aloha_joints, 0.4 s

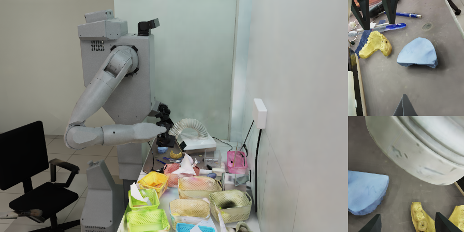R joints 33 -39 12 128 12 -23 55, 244 -104 70, 11 70 -71, 99 -16 0, 47. L joints -43 9 0 -124 -26 -27 72, 200 54 77, 13 -90 -42, -92 5 -38, 0. Camera 461 -1812 883, -10 93 -34, 99 11 0
[-0.746, 0.154, -0.006, -2.172, -0.450, -0.464, 1.259, 0.00, 0.576, -0.680, 0.215, 2.237, 0.212, -0.397, 0.955, 0.52]

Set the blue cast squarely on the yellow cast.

[-0.746, 0.154, -0.006, -2.172, -0.449, -0.464, 1.259, 0.00, 0.796, -0.533, 0.192, 2.297, 0.234, -0.371, 0.716, 0.84]
